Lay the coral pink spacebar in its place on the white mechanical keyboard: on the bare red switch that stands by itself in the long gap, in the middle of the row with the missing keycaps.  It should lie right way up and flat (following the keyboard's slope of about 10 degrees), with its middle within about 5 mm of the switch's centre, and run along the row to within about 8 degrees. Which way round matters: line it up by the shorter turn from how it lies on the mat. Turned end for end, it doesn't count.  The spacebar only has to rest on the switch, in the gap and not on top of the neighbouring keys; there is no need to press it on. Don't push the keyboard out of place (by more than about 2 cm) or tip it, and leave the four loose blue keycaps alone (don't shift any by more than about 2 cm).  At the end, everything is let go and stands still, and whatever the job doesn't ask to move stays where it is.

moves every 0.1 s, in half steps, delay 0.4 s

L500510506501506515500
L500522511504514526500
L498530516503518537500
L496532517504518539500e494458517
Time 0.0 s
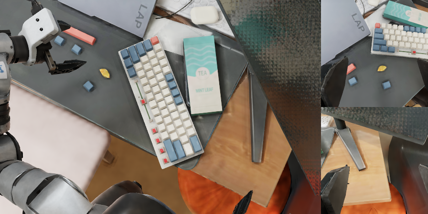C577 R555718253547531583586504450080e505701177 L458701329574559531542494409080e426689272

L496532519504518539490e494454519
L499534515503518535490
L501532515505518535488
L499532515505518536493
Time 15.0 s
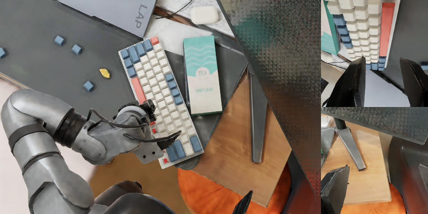C577 R555718253547531583586504450080e505701177 L490722302510587547410529467039e442682291

hold
hold
hold
hold
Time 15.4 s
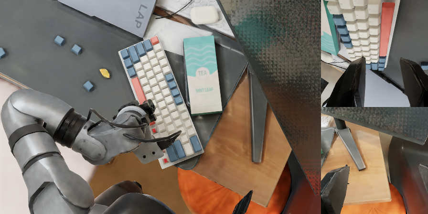C577 R555718253547531583586504450080e505701177 L490722302510587547410529467039e442682291

done
